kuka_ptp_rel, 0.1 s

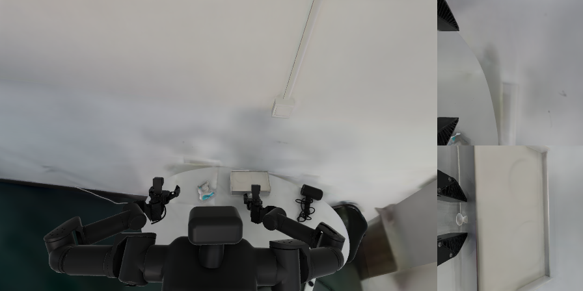R joints -28 -57 67 -112 -82 9 -52, 467 -215 34, 71 1 -71, 2 -100 0, 45. L joints -11 79 -45 -136 83 4 53, 440 272 170, 82 1 -58, 1 -100 1, 108. Camera -122 -13 1253, 62 1 -78, 5 -100 2

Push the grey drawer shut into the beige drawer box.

R: PTP_REL {A1 0.56, A2 -1.15, A3 0.02, A4 -2.12, A5 -0.05, A6 -0.45, A7 -1.03}
R: GRIP(43.9)
L: GRIP(107.8)
